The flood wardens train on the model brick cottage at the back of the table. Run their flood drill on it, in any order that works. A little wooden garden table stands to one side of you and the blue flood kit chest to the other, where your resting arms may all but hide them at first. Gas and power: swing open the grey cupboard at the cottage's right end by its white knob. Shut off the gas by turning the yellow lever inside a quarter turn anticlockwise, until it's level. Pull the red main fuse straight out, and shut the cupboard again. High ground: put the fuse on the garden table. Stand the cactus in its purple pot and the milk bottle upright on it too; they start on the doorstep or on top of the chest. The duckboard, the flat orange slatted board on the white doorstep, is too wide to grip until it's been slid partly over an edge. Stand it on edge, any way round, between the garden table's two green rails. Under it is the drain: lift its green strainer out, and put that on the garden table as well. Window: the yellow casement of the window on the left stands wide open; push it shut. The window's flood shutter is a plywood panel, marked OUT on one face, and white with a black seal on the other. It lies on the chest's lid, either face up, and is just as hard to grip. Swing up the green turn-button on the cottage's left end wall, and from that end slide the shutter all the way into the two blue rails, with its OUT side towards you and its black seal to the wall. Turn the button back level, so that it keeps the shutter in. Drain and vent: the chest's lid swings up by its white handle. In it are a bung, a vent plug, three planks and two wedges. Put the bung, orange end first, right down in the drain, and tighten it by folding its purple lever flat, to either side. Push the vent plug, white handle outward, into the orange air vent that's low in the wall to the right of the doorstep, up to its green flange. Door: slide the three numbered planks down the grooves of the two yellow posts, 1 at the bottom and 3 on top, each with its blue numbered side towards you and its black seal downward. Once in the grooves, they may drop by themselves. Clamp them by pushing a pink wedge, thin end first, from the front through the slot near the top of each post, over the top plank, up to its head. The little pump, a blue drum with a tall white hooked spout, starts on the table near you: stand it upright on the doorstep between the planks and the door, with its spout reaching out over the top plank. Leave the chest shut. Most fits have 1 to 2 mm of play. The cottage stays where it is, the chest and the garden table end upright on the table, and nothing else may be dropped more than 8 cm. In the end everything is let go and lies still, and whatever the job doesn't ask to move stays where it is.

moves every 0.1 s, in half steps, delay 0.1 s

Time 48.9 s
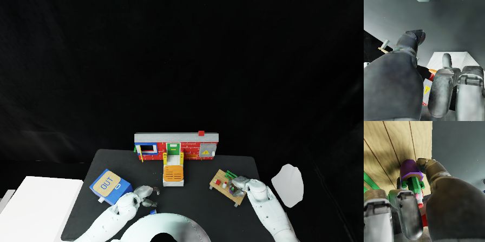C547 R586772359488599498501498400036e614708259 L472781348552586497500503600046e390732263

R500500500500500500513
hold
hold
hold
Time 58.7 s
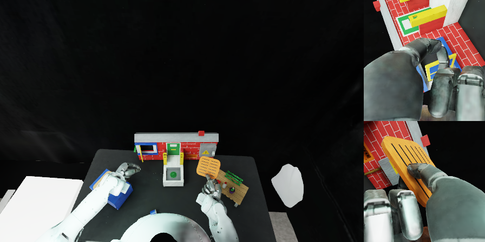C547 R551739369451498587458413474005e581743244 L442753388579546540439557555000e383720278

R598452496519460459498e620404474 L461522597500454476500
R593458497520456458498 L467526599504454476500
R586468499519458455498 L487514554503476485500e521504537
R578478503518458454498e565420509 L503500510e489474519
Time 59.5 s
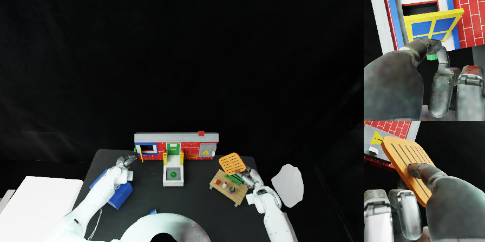C547 R587730370420534549441466427005e610712244 L434758406571533562436567537000e387721288

R552532509505486437498 Le486474512
R548544509502492438498
R540558509498500437498
R536568508495504438498
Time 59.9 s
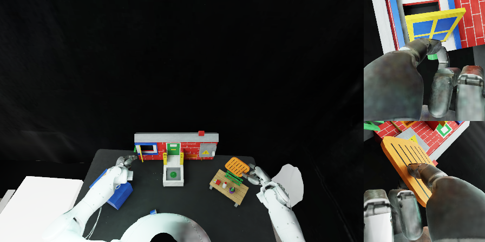C547 R598739372443569545436498423005e614703248 L435757406571533563436567537000e386719289

R519538504497502466498 Le490480510
R502506501499500494498 Le491482509
hold
hold
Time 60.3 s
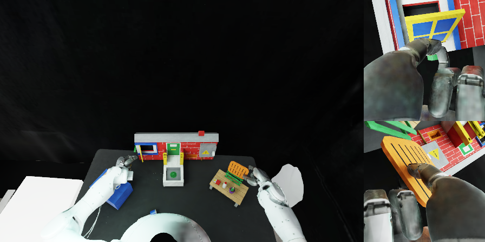C547 R600744373454577545436506424005e616700250 L435757406571533562436567538000e386717290

hold
hold
hold
hold
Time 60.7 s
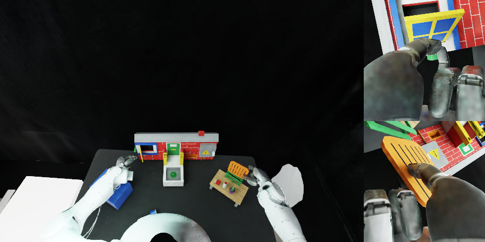C547 R600744373454577545436506424005e616700250 L435758406571533562436567537000e385717290

hold
R499514502497504505498
R499528504494508513498
R500530503496506509498
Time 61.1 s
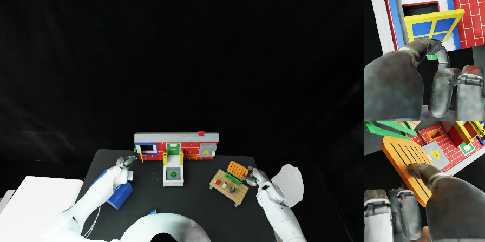C547 R600747373452576544433501426005e616699251 L435758406571533562436567537000e385717290

R499528502
R500536500
R502542501
R499540502
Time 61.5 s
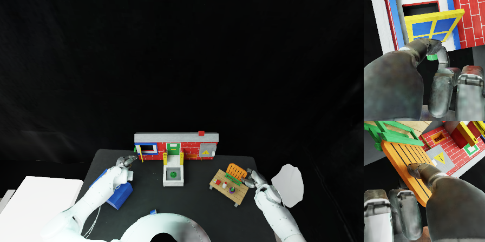C547 R600756373451575544432499426005e616699254 L435758406571533562436567537000e385717290

R499538502
R500522500
R500504500
hold
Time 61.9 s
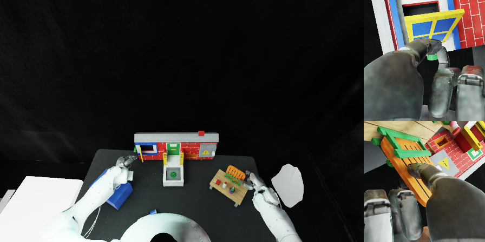C547 R600760373451575544432500426005e615703255 L435758406571533562436567537000e385717290

hold
R498502499500500500528
R498502499500500500528
R500500500498500499517
hold
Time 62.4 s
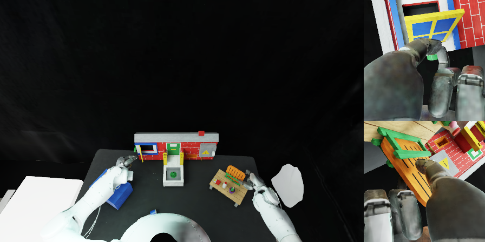C547 R600760373452576544432499426028e615702255 L435758406571533562436567537000e385717290

hold
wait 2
R515476486
R532452471
R518472481
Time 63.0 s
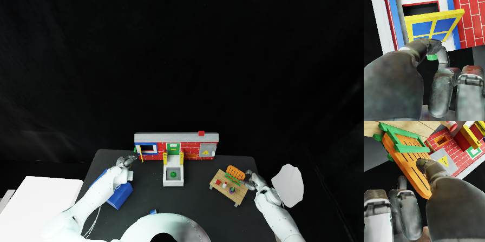C547 R603755371452575545432500427028e616698254 L435758406571533562436567537000e385717290

R503498492
hold
hold
hold
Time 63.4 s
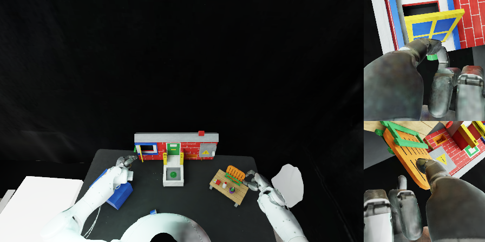C547 R604754370452576544432500426028e616697248 L435758406571533562436567537000e385717290

R511492466502500497492
R523484436503498495492
R492492414505500493500
R450492404509498491500
R427506420511492498500
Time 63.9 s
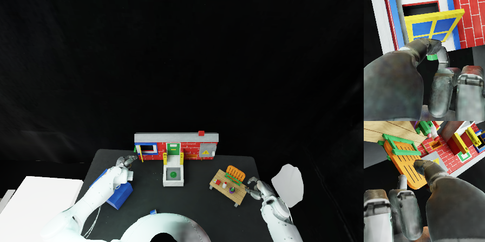C547 R600751352455576547434507425022e610705233 L435758406571533562436567537000e385717290

R409520439512488504500
R398526468511486505500e477522477
R393530496508484506500e496524509
R391526519505482503500
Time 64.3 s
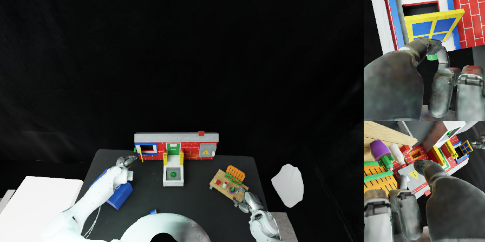C547 R578757345447571547443512419022e605709226 L435758406571533562436567537000e385717290

R395524531501482498500
R397520543498484496500
R398516551498484496500
R402512556499484492500
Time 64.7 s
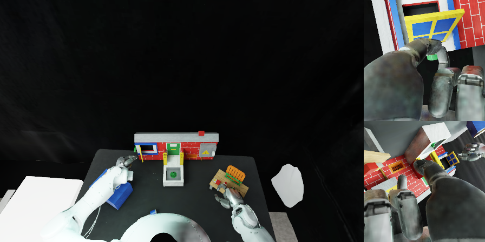C547 R555762354443572539454511412022e607715241 L435758406571533562436567537000e385717290

R402510560495486489500
R402510563494488491500
R402510563492488490500
R402510563491490489500
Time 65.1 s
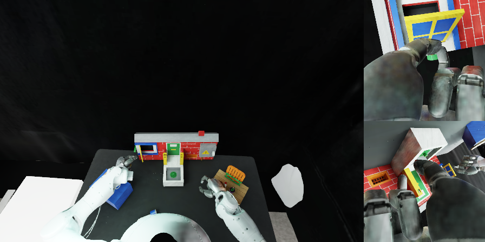C547 R533766367446579529464510407022e599729260 L435758406571533562436567537000e385717290

R401510565491490491500
R400514562490490493500e430534597
R400518562490490493500e425522597
R402522560491490496500
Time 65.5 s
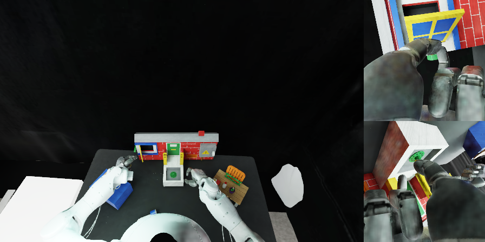C547 R512770381450585519471505404022e584738279 L435758406571533562436567537000e385717290

R401526558490492498500
R444514531494496498500
R485498507
hold
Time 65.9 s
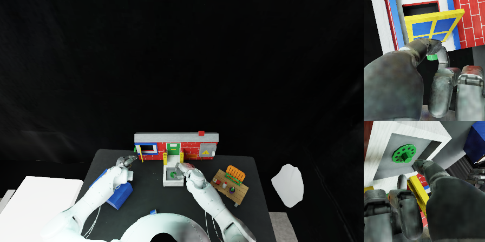C547 R500773388451586513475500403022e572740291 L435758406571533562436567537000e385717290

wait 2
R490518503
R481534503
R481528503
R485522504
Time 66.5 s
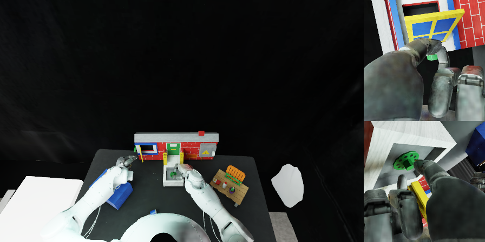C547 R497778389451586513475500403022e570741291 L435758406571533562436567537000e385717290

R490514503
R494508501
R497504500
hold
